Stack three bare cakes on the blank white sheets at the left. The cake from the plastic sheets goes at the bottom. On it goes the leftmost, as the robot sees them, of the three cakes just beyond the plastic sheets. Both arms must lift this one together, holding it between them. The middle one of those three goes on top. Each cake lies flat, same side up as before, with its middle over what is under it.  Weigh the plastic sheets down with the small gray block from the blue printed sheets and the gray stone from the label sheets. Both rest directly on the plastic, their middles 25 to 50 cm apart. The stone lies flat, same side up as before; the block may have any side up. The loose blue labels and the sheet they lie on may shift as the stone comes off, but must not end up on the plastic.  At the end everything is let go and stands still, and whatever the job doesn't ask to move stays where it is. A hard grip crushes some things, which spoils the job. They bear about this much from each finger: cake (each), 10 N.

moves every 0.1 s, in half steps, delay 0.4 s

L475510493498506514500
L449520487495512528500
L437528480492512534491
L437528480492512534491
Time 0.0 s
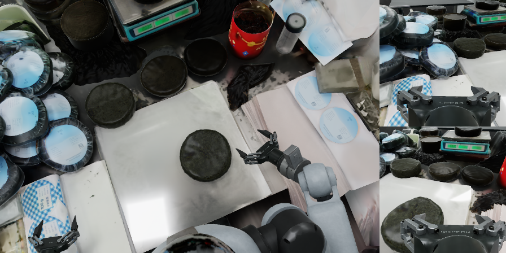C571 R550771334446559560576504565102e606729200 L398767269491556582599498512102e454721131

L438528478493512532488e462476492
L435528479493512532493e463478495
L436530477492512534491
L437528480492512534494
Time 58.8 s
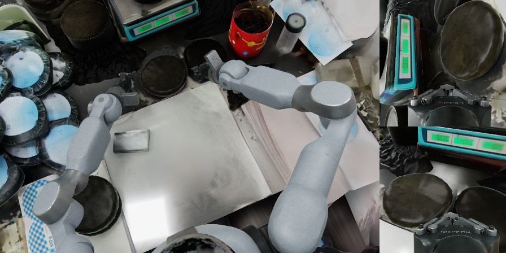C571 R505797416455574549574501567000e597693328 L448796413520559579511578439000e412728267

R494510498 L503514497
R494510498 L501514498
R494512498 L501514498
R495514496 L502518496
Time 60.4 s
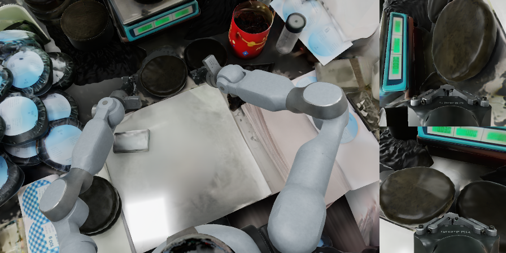C571 R503804416455574549574501567000e594697329 L449804413520559579511578439000e415729269

R494510498 L502514496
R496510498 L502514496
R494510498e499514497 L501514498
R495514496e497516497 L503518497
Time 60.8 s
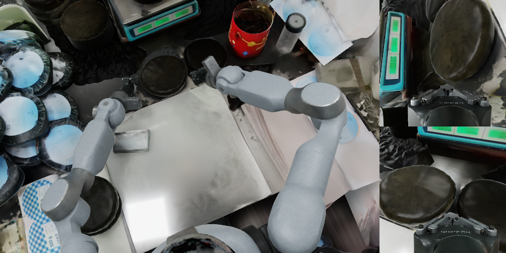C571 R503806415455574549574501567000e593698329 L449805413520559579511578439000e416729269

R494510498 L500514496
R494508499 L500514496
R492508499 L501514498
R493512497 L503516497e504496506
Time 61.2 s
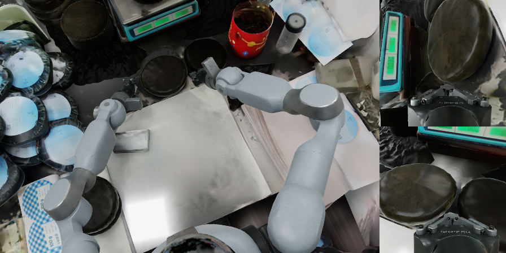C571 R503808415455575549574500568000e593700329 L449807413520558579511578439000e418730269

R493510497 L503516497e502496505
R492510499 L500510500
R492506499 L502504501
R492504499
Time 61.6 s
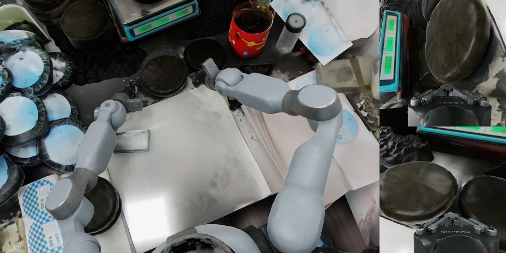C571 R503810415455575549574500567000e592701329 L450809412520559579512578439000e418730270

R492502499 L504502500
R493500497 L504502500
R493500497 L505502498
R492500499 L503502497
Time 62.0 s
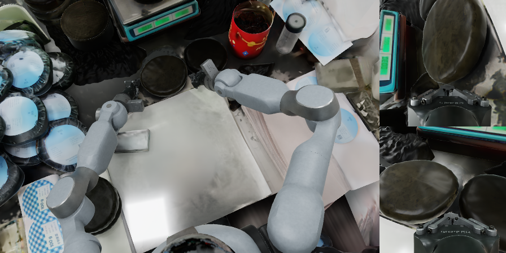C571 R502811415455575549574500567000e591702329 L450811412520559578511578439000e419730270

R490500498 L507502499
R492500499 L507502499
R492500499 L507502499
R492500499 L507504499
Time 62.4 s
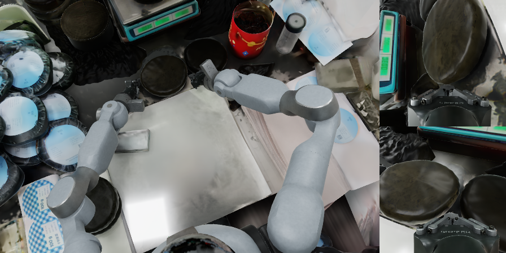C571 R501811415455575549574500568000e591702330 L450810412520559579511578439000e419730270

R492500499 L507504499
R490500498 L510504498
R490500498 L510502498
R488500497 L512502498
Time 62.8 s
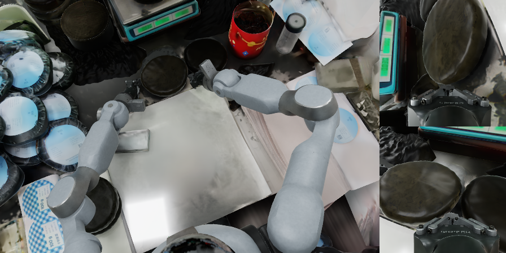C571 R501811415455574549574500568000e590702330 L451810413519559579511578439000e420730271

R486500496 L514502497
R486500496 L514502497
R500500500 L500500500500500500500
hold
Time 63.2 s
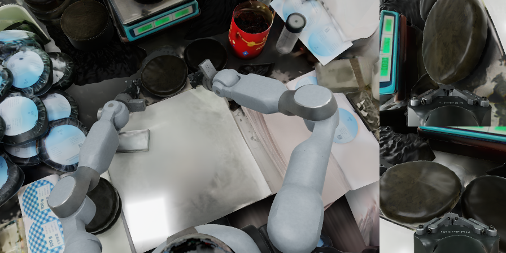C571 R501811415455575549574500567000e590702330 L451810413519559579511578439000e420730271

hold
hold
hold
R496500498
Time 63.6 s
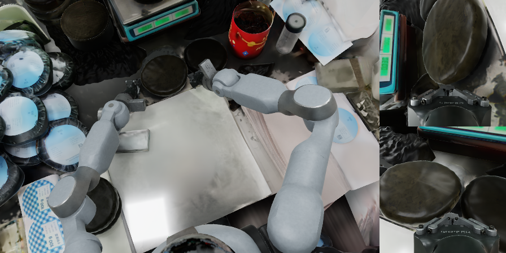C571 R501811416455575549574501568000e590702330 L451810413519559579512578439000e420730271

R496500498 L504500500
R494500499 L504500500
R494500499 L507500499
R492500499 L507502499
R493500497 L510502498
R491500496 L512502498
R489500495 L513502499
R489500495 L514502497
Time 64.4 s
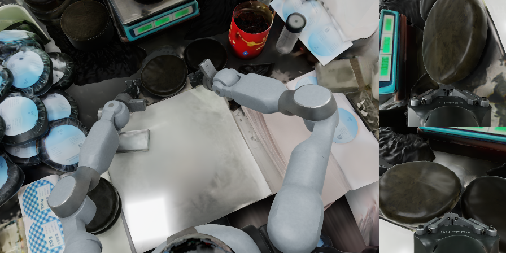C571 R500811416455574549574500568000e590702330 L451810413518559579512578439000e420730271

R500500500 L500500500
hold
L498500499
hold
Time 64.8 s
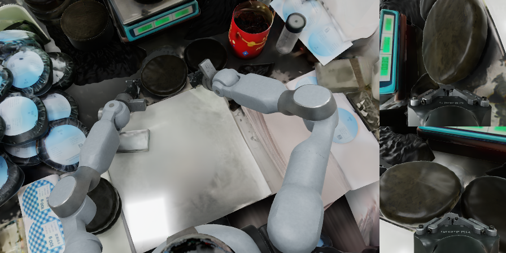C571 R500811416455574549574500567000e590702330 L451810413518559579512578439000e420730271

hold
L500500500
R496500498 L503500499
R496500500
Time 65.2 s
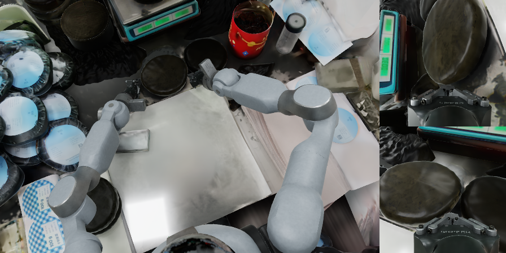C571 R500811416455574549574500568000e590702330 L451810413519559579511578439000e420730271

R494500499 L504500500
R494496499 L504496500
R494492498 L504490500
R494482498 L504482500
R496472500 L506472502
R497460503 L507462503
R497454503 L506454502
R497448503 L506450502
R497448503 L508450501
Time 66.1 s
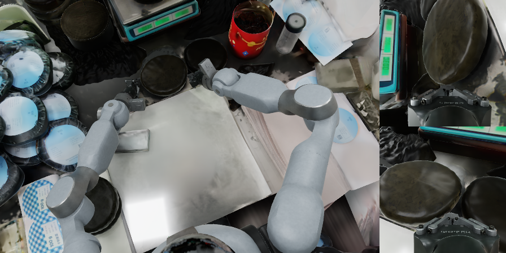C571 R500809416455575549574500568000e591701330 L451808413518559578511578438000e418729270

R497456503 L508458501
R497464503e514498493 L508466501
R496480500e509504495 L506480501
R496490500 L506490501
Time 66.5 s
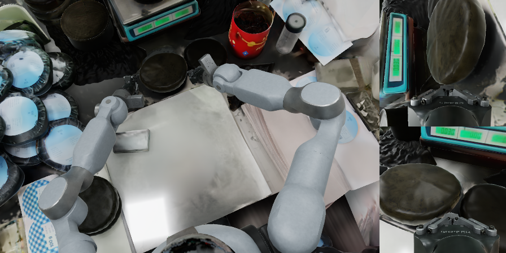C571 R500801415455575549574501568000e593698329 L450800413518559578511578438000e414727270

R497500497 L506498501
R496498498 L506498501
R496498498 L506498501
R496498498 L506498501
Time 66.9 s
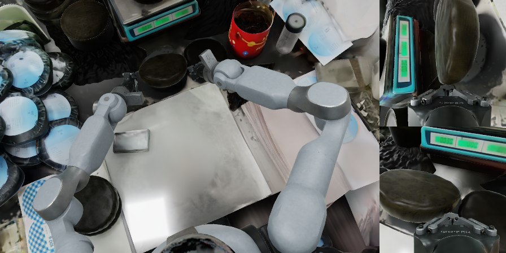C571 R500796416455574549574500568000e596696329 L451796413518559579511578439000e412725269

R496498498 L506498501
L506498501
L506498501
L506498501
L504498500
L504500500
R491496490 L499496491
R488492482 L494492482
R477486468 L487490469
R475480461 L482488460
R468474454502496501500 L477482447500496500500
R465472450502494501500 L477476438500494500500
R472478458 L486482446
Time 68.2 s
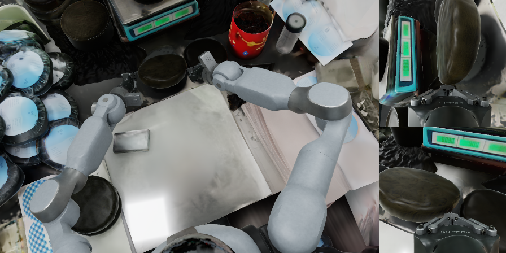C571 R499796414455575549574500567000e596696328 L450794411518559579512578439000e409725267

R472476458500494500500 L485480448500496500500
R468474454500492500500 L479478441
R467472455500492500500 L482480440500496500500
R468474454500494500500 L481478442500494500500
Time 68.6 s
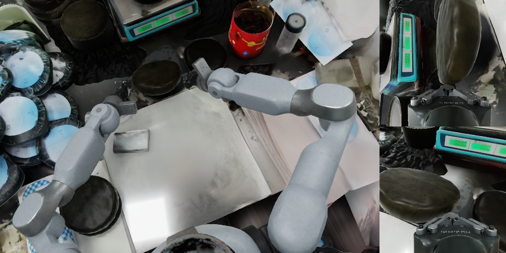C571 R494792405454574549573500569000e598695327 L444790401516559579513578439000e400725258

R467472451501494503500 L481476438501496498500
R465472450499492502500 L479476441501496498500e472504443
R467472451500492500500 L480478439500496500500e477506442
R466470453502492501500 L482478436500496500500
